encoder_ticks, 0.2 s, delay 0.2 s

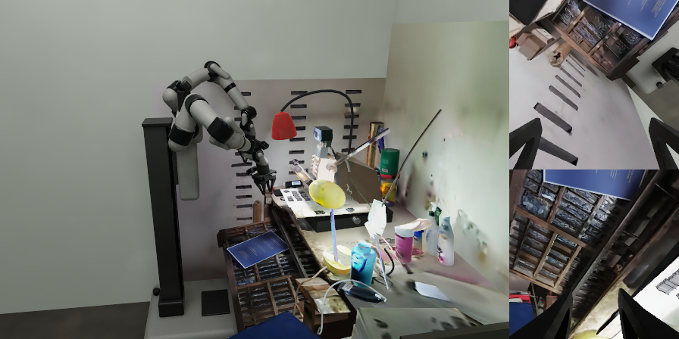R joints -65 62 -89 -132 -28 37 -61, 337 -144 169, 15 -7 -99, 86 50 10, 38. L joints -117 34 -127 -103 105 41 -7, 307 176 225, 1 1 -100, -71 -70 -1, 89. Camera 27 -1746 872, 15 93 -34, 99 -16 0
1307,2750,1038,551,1732,2470,1350,38,719,2436,608,872,3247,2511,1971,89

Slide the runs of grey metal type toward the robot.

1282,2689,1007,609,1616,2344,1351,38,719,2436,608,872,3247,2511,1971,89
